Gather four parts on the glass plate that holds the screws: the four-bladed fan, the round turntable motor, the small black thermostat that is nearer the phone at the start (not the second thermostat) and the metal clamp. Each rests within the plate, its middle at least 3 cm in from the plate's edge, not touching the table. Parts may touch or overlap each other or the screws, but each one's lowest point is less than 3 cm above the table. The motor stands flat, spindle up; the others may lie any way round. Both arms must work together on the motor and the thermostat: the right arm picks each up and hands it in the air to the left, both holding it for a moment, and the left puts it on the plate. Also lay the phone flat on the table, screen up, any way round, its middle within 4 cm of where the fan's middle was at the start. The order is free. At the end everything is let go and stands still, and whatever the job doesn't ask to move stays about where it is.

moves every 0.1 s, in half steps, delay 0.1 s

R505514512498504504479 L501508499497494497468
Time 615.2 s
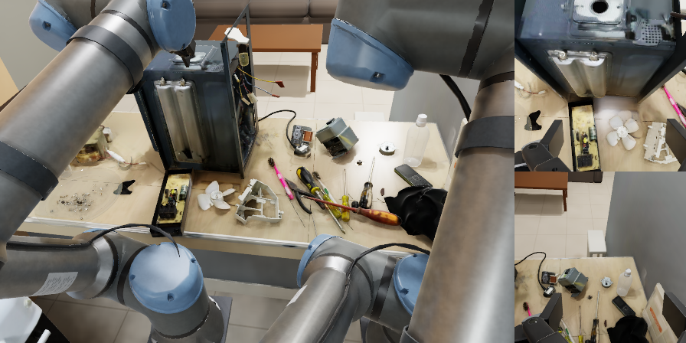C541 R555545400528556578596490472088 L451582440506586550599500488087

R510528520495508510480 L503518500496488493468
R520560544492518521481 L506536500492474485469
R525580558489524526500 L508546500490466482484
R534600574487532530500 L510560499486454478500
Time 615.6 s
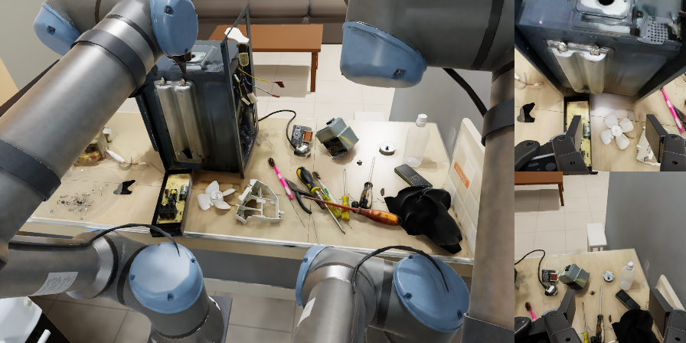C541 R557552405529561574594497466067 L452586439506587548600494499057

R535604578487534530500 L513568499483448475500
R537608580487538530500 L513576499483442475500
R537608580487538530500 L513576499483440475500
R537608580487540528500 L513576499484440476500
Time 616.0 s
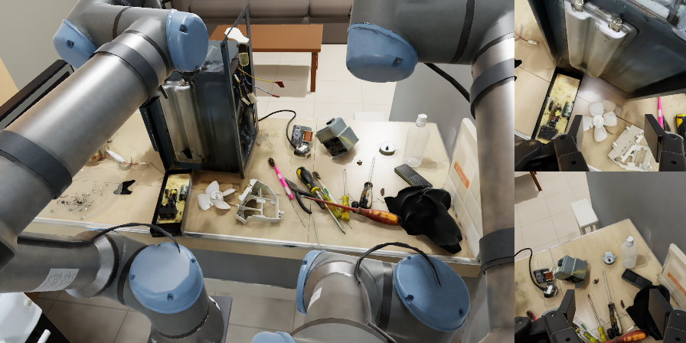C541 R564571419531573562583511445067 L454598439505591541592481533056

R537608580487540528500 L513576499484440476500
R535608578487542525500 L513576499484440479500
R535608578486542523500 L514576498483438481500
R537610580486544520500 L514576498483438481500
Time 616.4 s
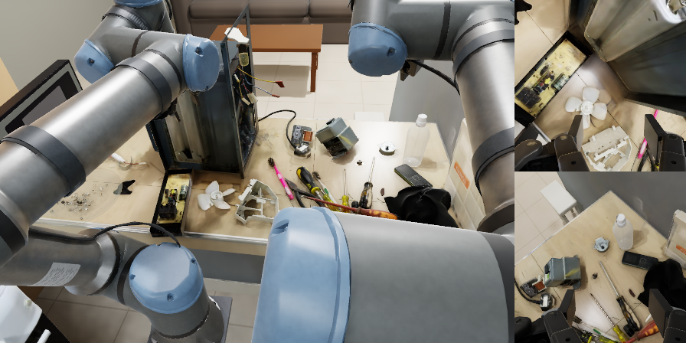C541 R570591433531582547563519425067 L456612439504594533569474567056

R537608580488544519500 L514576498482438483500
R537604580489546515500 L513576499484438485500
R537604580488546514500 L513576499485436486500
R537604580488548514500 L513576499485436486500
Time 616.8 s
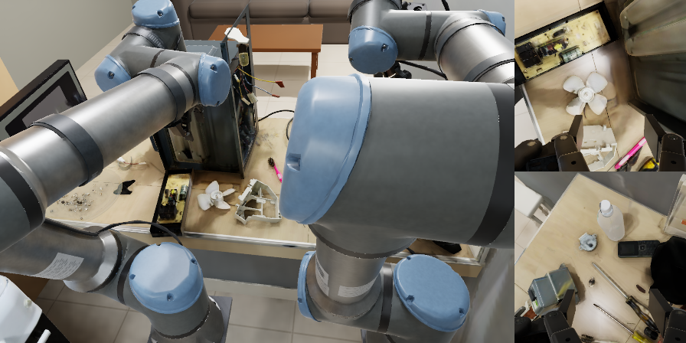C541 R577611448533590530537518409067 L459626439503597524534477591056

R537606580488548511500 L513576499484436488500
R538606579488548508500 L513576499484436491500
R538606579488548505500 L511576498485436492500
R535606578488548505500 L514574498485436495500
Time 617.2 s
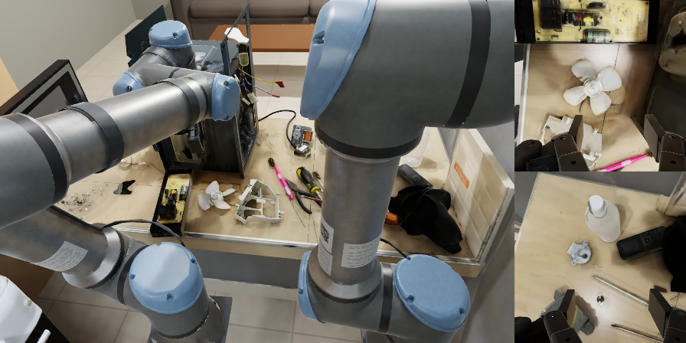C541 R584630462533593513506512401067 L461640439502599515492485599056

R535606578489548502500 L514576498485436495500
R537608577487548501500 L514578498486436496500
R537608577487548498500 L511578498486436496500
R534606571489544497500 L510574499489446499500
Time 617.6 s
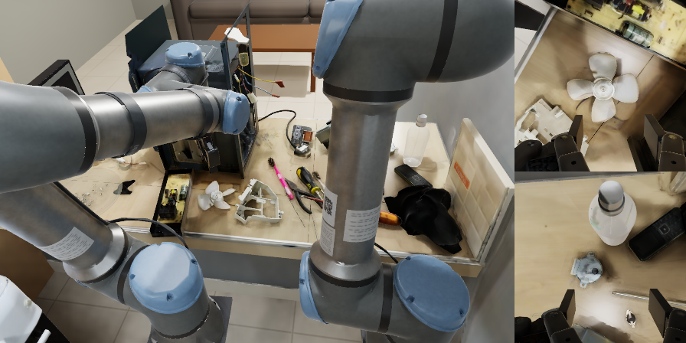C541 R590650477533594496475504403067 L463654438501600506453495588056

R531602564490540495500 L510568499489456499500
R520582541495526497500 L504554499494474500500
R513562523496516498500 L501542499497486500500
R505532506 L500522500
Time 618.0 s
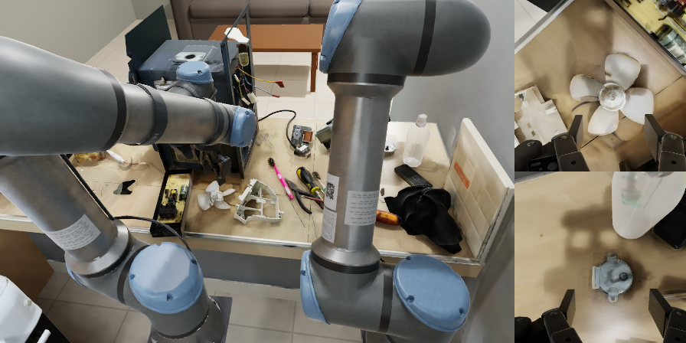C541 R595666487533593483455500411067 L465665438500600500432500573056

R504514504 L500510500
hold
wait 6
R502516490 L496516498
R505534482 L490532498
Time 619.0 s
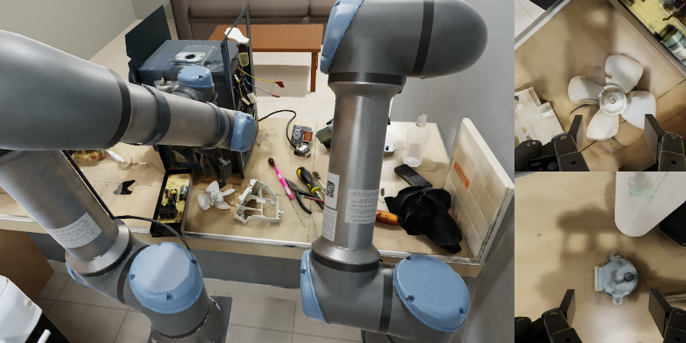C541 R596669488533593482453499412067 L465668438500600500431500573056

R504558480 L489552497
R503568489 L493558498
R500560494 L497552500
R500544497 L500538500
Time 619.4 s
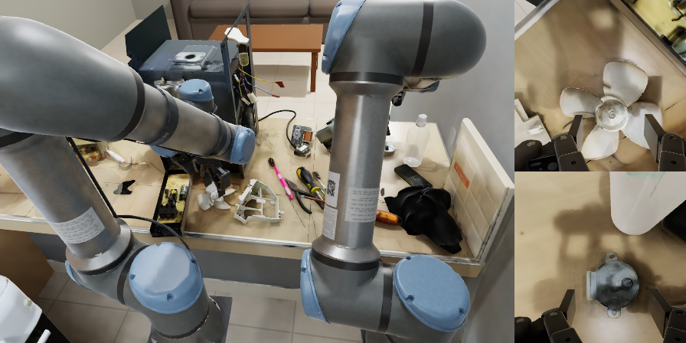C541 R596679485533593482453500412067 L463677438500600500431500573056

R499520499 L500518500
R499510499 L499506499
hold
hold
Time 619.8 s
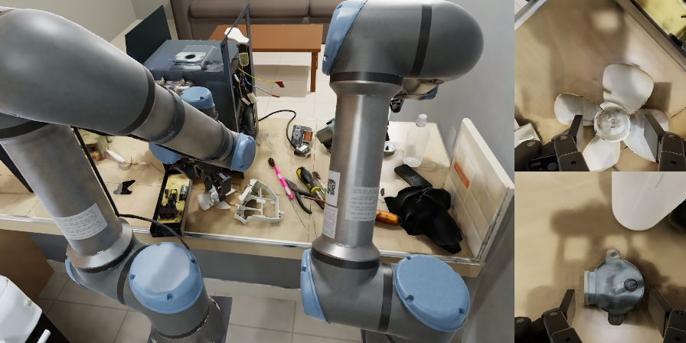C541 R596683485533593482453499412067 L463680438500600500431500573056

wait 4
R500500500500500500460 L500500500500502500460
R500500500500500500460 L500500500500502500460
R500500500500500500460 L500500500500500500460
R497494500500500500460 L500502500500500500460
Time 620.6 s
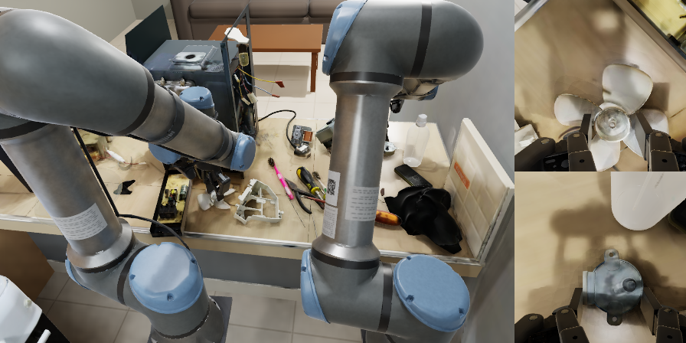C541 R596683485533593482453499412054 L463680438500600500432500573037

R499494501501500499460 L500502500500500500467
R499496501500500500460 L500502500500500500467
R501478501 L500500500500500500467
R501462501
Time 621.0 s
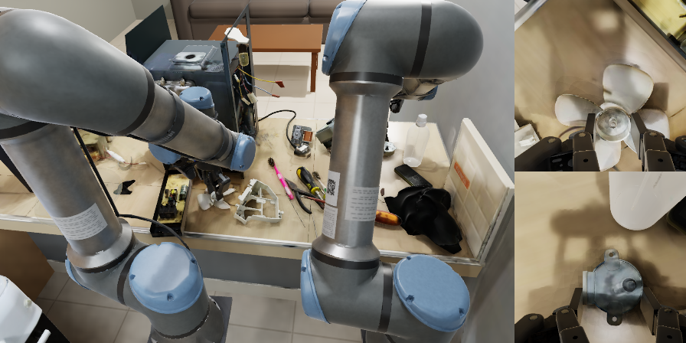C541 R596683485533593482453499412054 L463680438500600501432500573033

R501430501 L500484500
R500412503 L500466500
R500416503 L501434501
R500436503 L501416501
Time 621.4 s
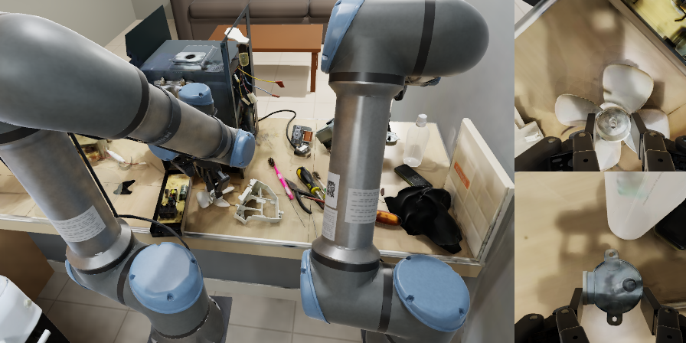C541 R596671484533593482453499412054 L463676437500600500432500573033

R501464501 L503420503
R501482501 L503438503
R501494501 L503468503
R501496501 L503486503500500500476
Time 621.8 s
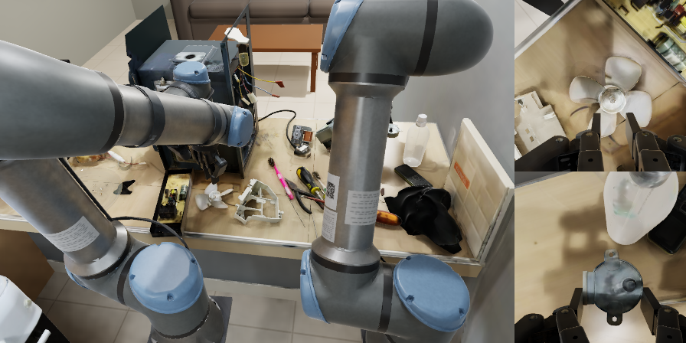C541 R596666485533593482453499412054 L463664437500600500432500573019

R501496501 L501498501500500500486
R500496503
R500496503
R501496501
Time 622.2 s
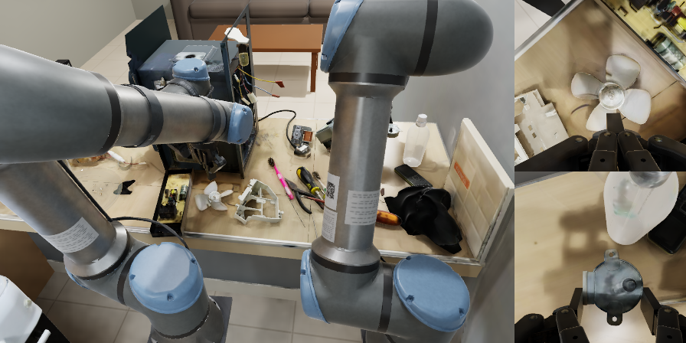C541 R596665485533593482453499412054 L463663437500600500432500573000

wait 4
L499510501500500500540
L497520500500502500540
L496534498500504500540
L495538497500506500540
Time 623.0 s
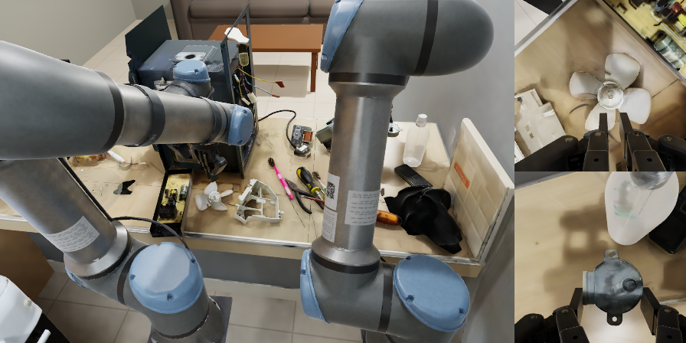C541 R596665485533593482453499412054 L463664438500600501433500574018

L495548497499508501532
L492554497499508501520
L495552497499506501509
L495542497
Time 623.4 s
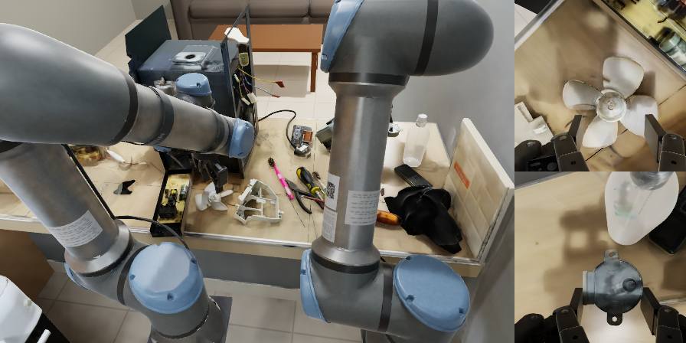C541 R596665485533593482453499412054 L462673438500600500436500577056

L497534497
L497530497
L499526499
L499522499
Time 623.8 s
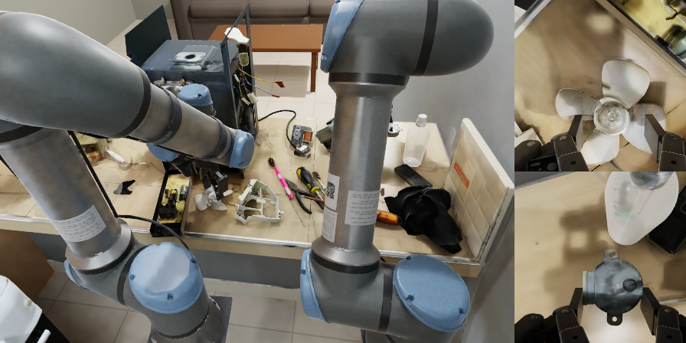C541 R596665485533593482453499412054 L462679438500600500436500577056

L497514497
L497506497
L497502497
hold
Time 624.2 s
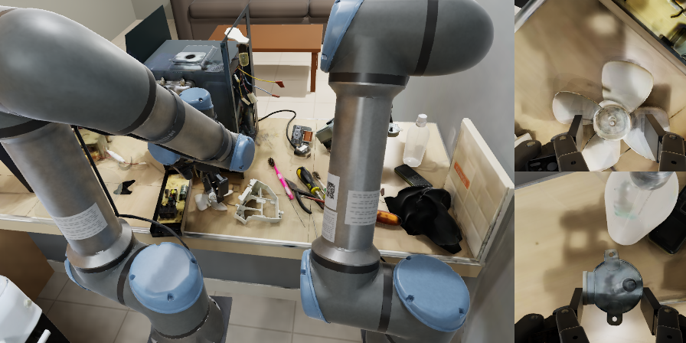C541 R596665485533593482453499412054 L462681437500600500436500577056

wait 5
L500500500500500500460
L500500500500500500460
L500500500500500500460
L500500500500500500460
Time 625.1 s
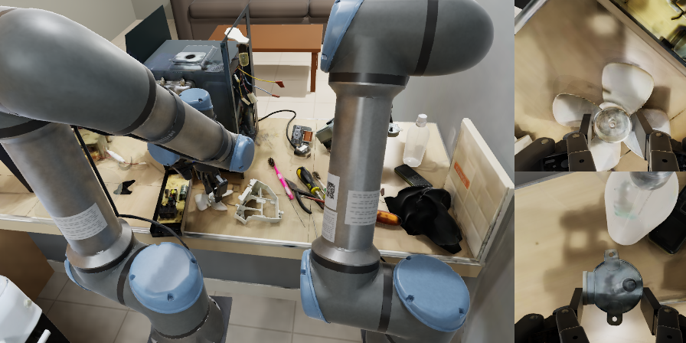C541 R596665485533593482453499412054 L462681437500600500436500577037

L500500500500500500467
L500500500500500500467
L500500500500500500467
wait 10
L500484500
L500466500
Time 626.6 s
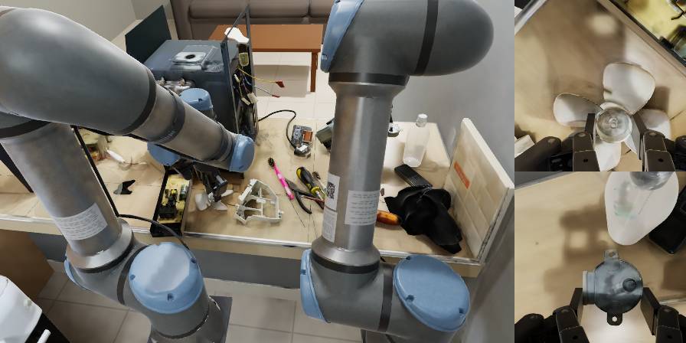C541 R596665485533593482453499412054 L462681437499600500436500577033

L501434501
L501416501
L503420503
L503438503
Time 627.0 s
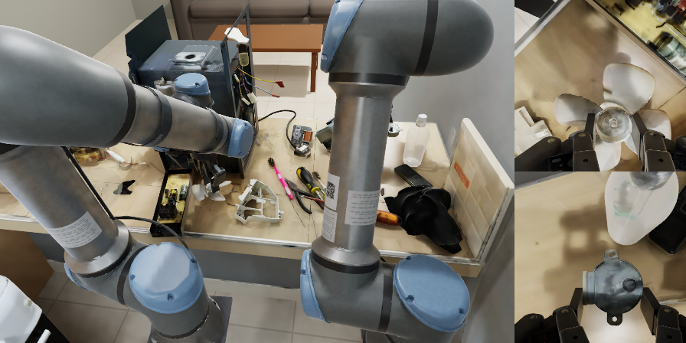C541 R596665485533593482453499412054 L462669437499600500437500577033

L501468501
L501486501
hold
hold
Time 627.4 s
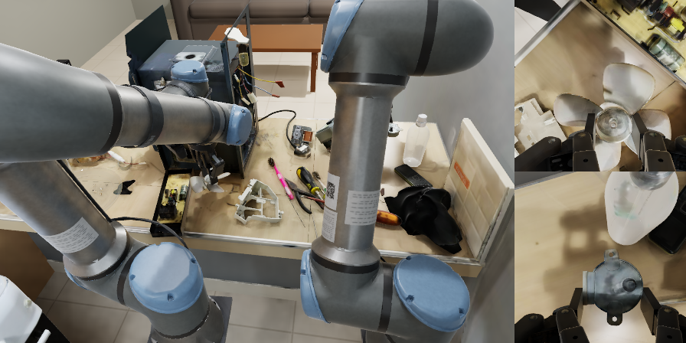C541 R596665485533593482453499412054 L462664437500600500437500577033

R492488497503504500490 L490498501
R485478495504508502490 L479498500
R456474481512524508490 L456496499
R429482469516538512490 L445494498
R400484455522556518490 L422492497
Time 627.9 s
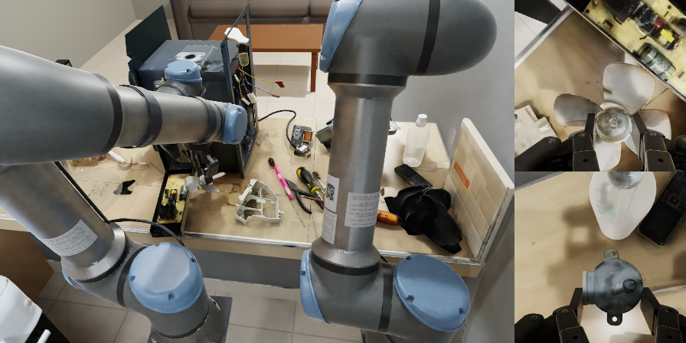C541 R592661483529594484445502417054 L457663437500600500436500577033

R389488451522564521490 L411490497501500501490
R383490447520568525490 L400490499
R384492448519568524490 L400490499503498503490
R386494441514568522490 L400494499
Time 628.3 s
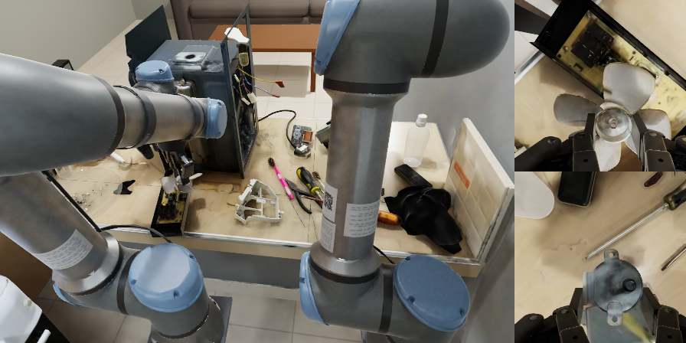C541 R572659474510599489416502446054 L440662436499600501436499577033

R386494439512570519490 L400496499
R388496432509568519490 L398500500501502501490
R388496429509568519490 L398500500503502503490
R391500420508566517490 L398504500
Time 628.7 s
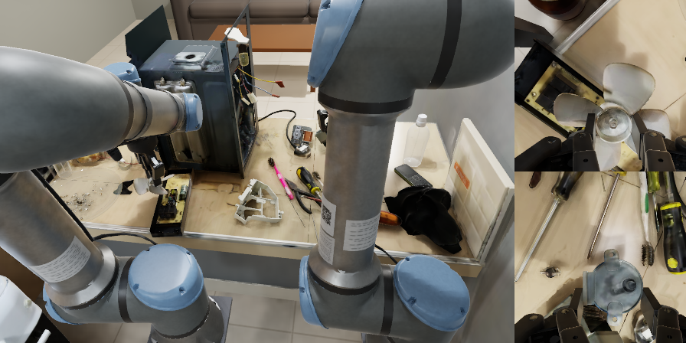C541 R551658463493600496401493487050 L421662436498600501436497577033

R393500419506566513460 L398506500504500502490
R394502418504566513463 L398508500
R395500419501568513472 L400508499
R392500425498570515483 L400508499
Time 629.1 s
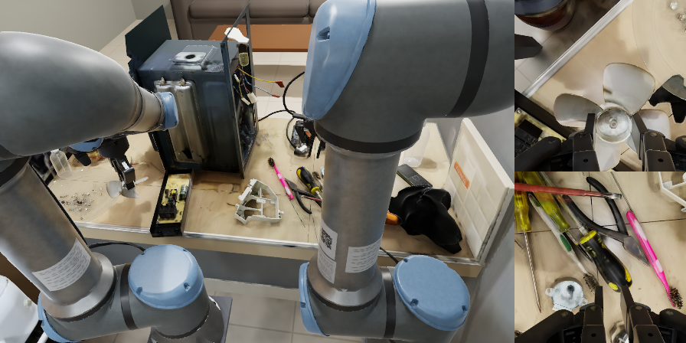C541 R532657448484599505406484529010 L403663436496600503436495577033

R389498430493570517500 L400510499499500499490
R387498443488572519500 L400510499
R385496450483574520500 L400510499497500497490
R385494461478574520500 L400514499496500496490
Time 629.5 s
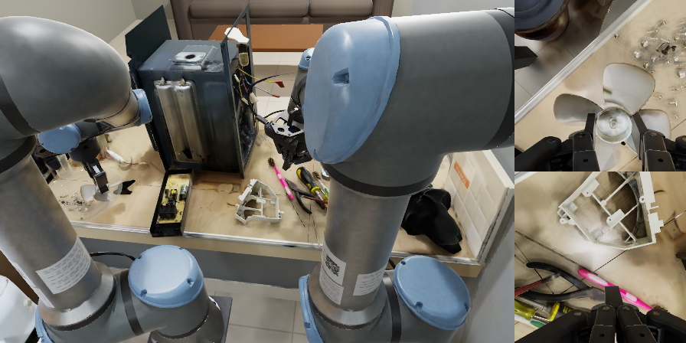C541 R511656436477597509431477569001 L384665435497600503436496577033

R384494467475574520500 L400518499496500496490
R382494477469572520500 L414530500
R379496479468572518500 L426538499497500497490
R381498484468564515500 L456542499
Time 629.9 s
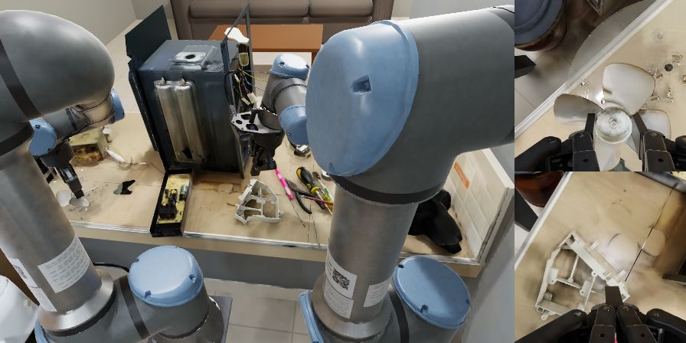C541 R490655431469595506474485595001 L367669435499600500436499577033

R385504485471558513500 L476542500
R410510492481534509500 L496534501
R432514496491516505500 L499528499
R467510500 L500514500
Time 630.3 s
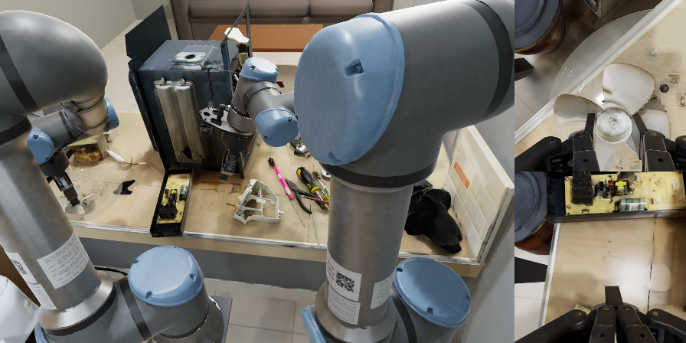C541 R471655429463593502505500600001 L362676435500600500436500577033

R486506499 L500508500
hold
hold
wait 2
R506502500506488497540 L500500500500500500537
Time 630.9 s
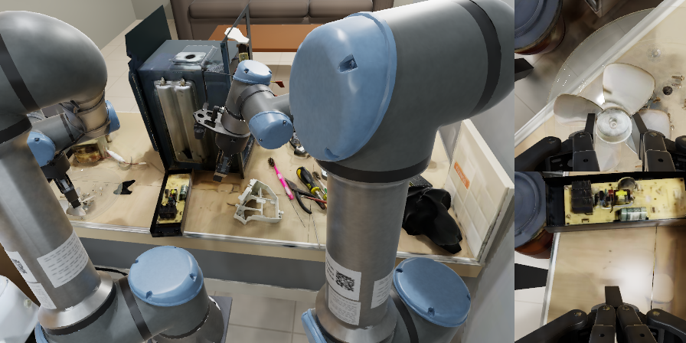C541 R468656429462593502506500600001 L362677435500600500436500577033

R514500501511476498540 L500498500500500500537
R528500502523452496540 L500482500500500500537
R538498503531436496540 L500464500500500500529
R546496507540420494540 L499432501501500501518
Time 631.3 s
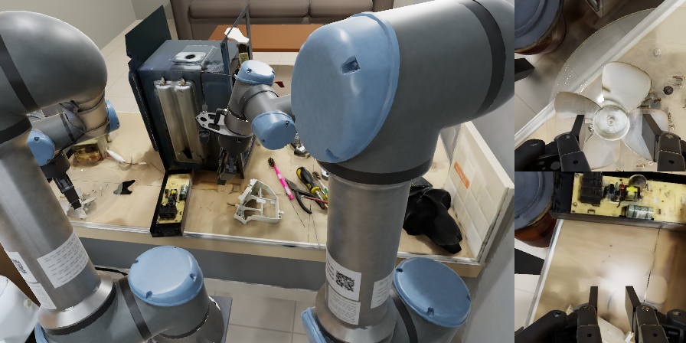C541 R471656429463593503486491599032 L362676434500600499436501577058

R548496508540414494529 L499414501501500501506
R551496508540412491517 L499420501
R549498507539412489505 L501438501
R551496506540414488500 L500468500
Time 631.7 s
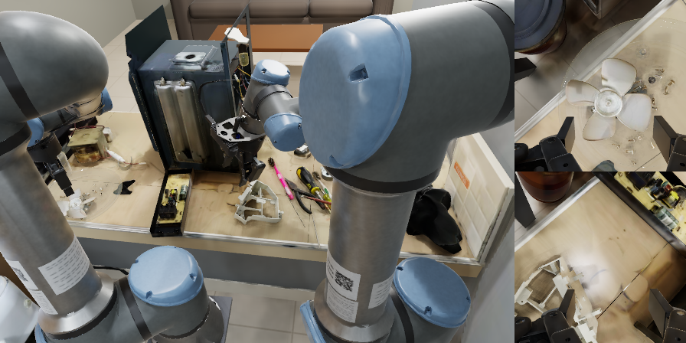C541 R480656431465593507436470571067 L362662434500600500436500577070

R549496507540412488500 L500484503
R551496508540412488500 L499498501
R550498511539412487500
R552498513538412485500
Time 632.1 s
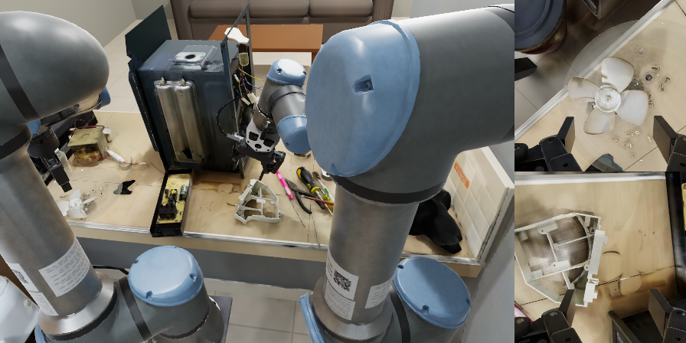C541 R489655432466593512408464517067 L362659435500600500436500577070

R552498513538412485500
R552500513536412484500
R552500513535414485500
R553500517536412484500
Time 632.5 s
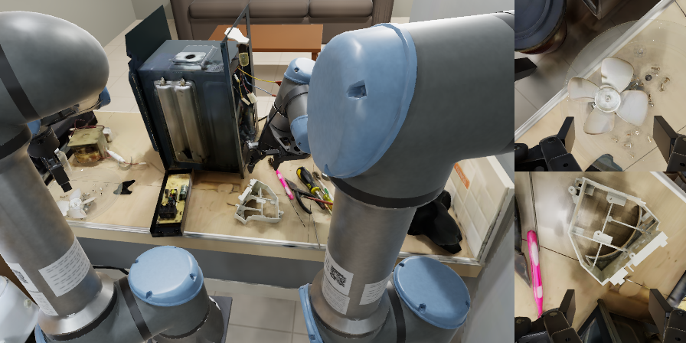C541 R499655435467593516413477457067 L362659435500600500436500577070

R553500517536412484500
R553500520535412482500
R551500521535412482500
R551500521534412481500
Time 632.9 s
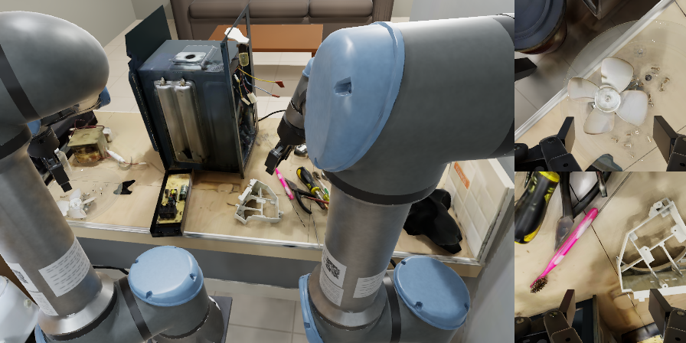C541 R508655438468593518450500414067 L362659435500600500436500577070

R553500523535412482500
R551502521534414481500
R551504521534414481500
R550506520532412479500
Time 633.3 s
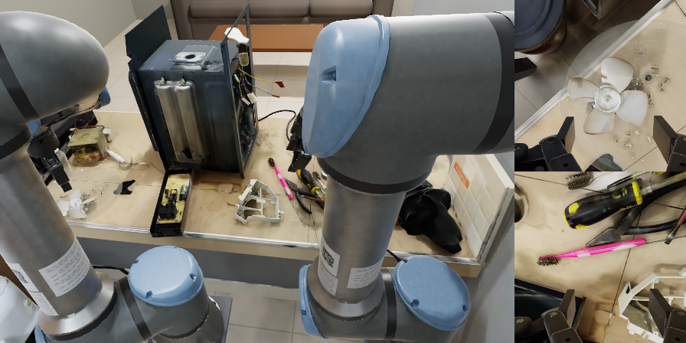C541 R518655442468592521505524403067 L362659435500600500436500577070

R551508521532412479500
R550508520531412478500
R548508521531412478500
R547510520531412478500
